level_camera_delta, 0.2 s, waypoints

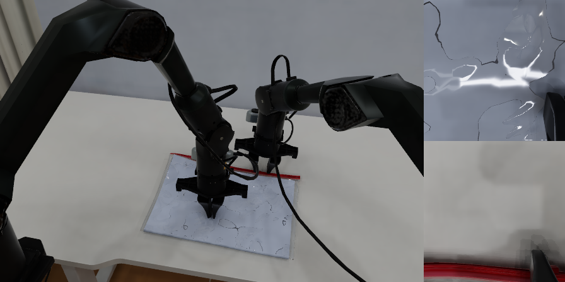R 124 620 673, -3 99 15, 99 5 -15, 24. L 0 614 529, 0 100 -1, 99 0 -16, 0. Camera 635, 0 62 78, 100 0 0

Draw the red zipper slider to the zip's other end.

R528515485492501496500 L489516501499499502500
